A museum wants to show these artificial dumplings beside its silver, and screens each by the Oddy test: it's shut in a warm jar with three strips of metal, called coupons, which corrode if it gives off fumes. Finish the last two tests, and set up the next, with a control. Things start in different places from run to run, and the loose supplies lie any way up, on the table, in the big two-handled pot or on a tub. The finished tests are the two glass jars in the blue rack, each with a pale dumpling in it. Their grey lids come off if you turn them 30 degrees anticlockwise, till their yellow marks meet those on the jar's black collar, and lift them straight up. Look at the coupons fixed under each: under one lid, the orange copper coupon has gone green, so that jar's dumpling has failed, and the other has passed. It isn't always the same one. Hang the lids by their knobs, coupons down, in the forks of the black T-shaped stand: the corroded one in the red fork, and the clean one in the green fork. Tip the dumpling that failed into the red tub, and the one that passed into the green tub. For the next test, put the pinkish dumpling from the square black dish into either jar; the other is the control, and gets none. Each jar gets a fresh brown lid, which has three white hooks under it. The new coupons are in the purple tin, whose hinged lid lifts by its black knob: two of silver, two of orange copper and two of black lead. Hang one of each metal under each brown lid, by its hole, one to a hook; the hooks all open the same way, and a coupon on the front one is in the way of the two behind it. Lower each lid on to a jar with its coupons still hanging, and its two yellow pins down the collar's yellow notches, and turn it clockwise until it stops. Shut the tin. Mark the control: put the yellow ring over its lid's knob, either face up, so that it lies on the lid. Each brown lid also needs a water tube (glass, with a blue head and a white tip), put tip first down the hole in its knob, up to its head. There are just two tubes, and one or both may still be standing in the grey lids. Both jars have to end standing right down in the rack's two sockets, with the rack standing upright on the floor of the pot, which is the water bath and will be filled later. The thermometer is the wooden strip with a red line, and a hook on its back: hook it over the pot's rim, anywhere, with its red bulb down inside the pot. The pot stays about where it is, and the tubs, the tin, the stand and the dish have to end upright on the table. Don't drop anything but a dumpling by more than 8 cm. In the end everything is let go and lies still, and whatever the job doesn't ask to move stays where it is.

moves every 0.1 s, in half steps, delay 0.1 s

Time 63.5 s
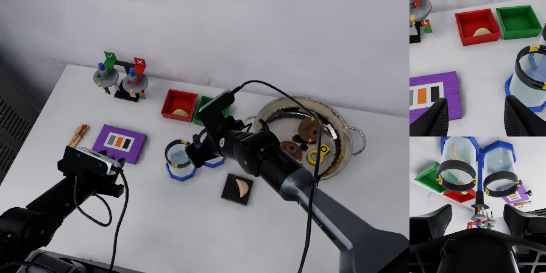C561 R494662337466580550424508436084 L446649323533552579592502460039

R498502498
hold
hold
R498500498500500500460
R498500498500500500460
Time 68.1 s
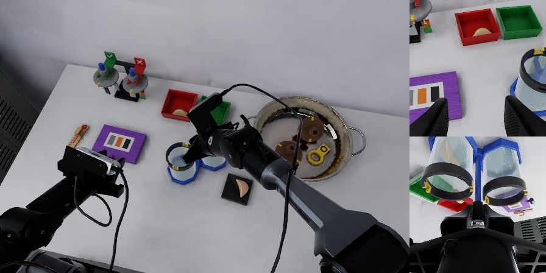C561 R490671339468584544424505435016 L446649323533552579592502460039

R497448515511502506490
R495448515513502505490
R495448515513500505490
R496448517513500505490
R495452515513500505490
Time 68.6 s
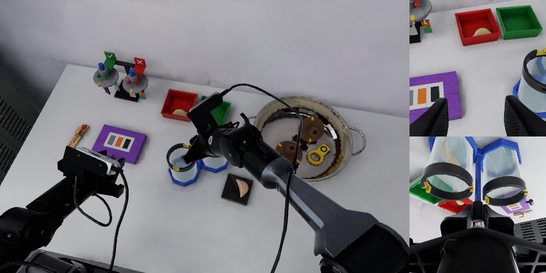C561 R490670340468584544424505435016 L446649323533552579592502460039

R495460513511500506490
R498474509509500504490
R497488507
R498496502
hold
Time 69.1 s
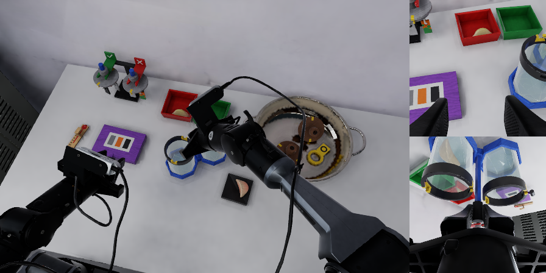C561 R489665341466581548424507436016 L446649323533552579592502460039

hold
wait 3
R502504498
R500504498
R500504500
hold
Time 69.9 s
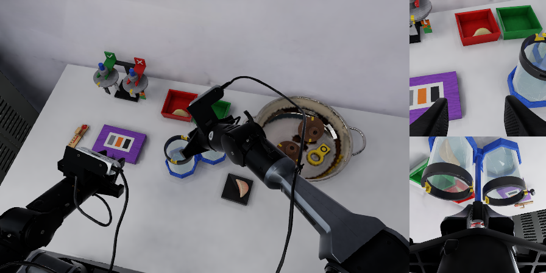C561 R489665342466580549424507436016 L446649323533552579592502460039

hold
R492494502
R487484505502500502490
R466486512501500504490
R448490515501498506490
R450508515498498502490
R461526508494498499490
R480526504493500497490
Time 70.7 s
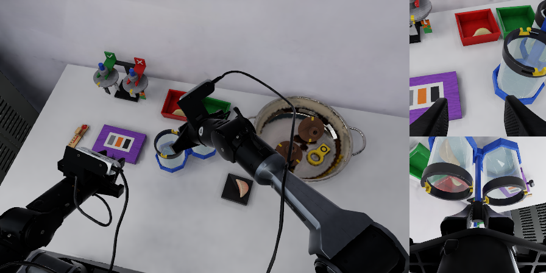C561 R483662344464578550424506436016 L446649323533552579592502460039

R492520500
R496510499
R494502501
R494502499
R494502499
